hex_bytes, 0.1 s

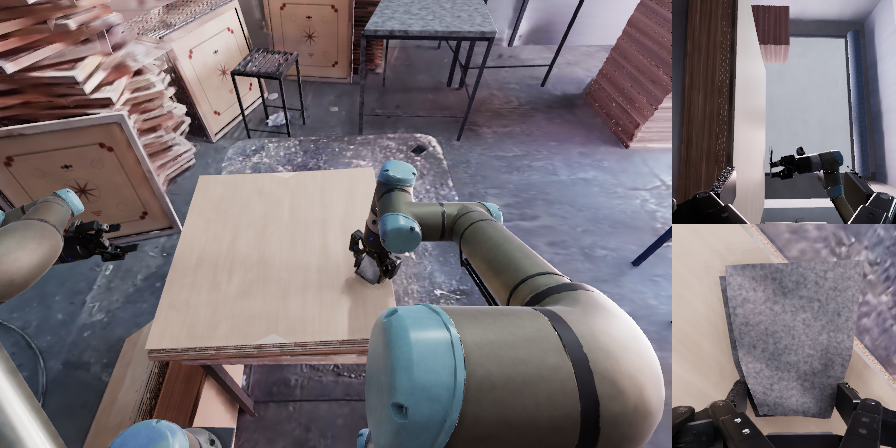R 70 777 483, -14 98 -14, 74 1 -68, 73. L -593 748 587, 98 -3 21, -3 -100 -1, 88. Camera 895, -2 77 64, 100 2 0

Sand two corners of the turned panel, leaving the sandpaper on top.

6FE7FB8588127D989D4CE800800800800800800000
